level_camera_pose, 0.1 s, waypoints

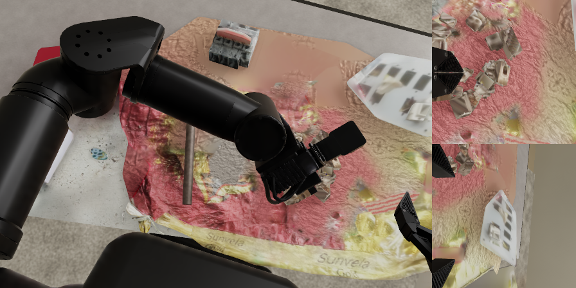R 403 672 85, 12 57 81, 99 -1 -14, 103. L 207 809 150, 34 93 13, 46 -5 -89, 0. Camera 859, 0 97 26, 100 0 0
R601668271512557581599499486103 L552702287534593513546495411000

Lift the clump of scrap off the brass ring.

L549703286534593513545496411000
